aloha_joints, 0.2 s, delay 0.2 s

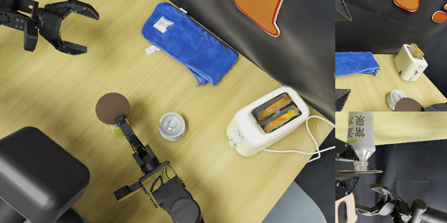R joints -17 -52 59 -117 58 -15 -13, 290 79 217, 25 97 0, -1 0 100, 29. L joints -80 101 -94 -117 15 -26 -24, 419 266 318, 54 -71 -46, -64 1 -77, 108. Camera 161 -218 1197, 23 21 -95, 66 -75 0
[-1.402, 1.756, -1.638, -2.037, 0.261, -0.447, -0.412, 1.00, -0.294, -0.903, 1.036, -2.043, 1.015, -0.269, -0.234, 0.27]

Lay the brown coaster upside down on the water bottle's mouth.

[-1.402, 1.756, -1.638, -2.037, 0.261, -0.447, -0.412, 1.00, -0.256, -1.024, 1.015, -2.080, 1.003, -0.285, -0.316, 0.27]
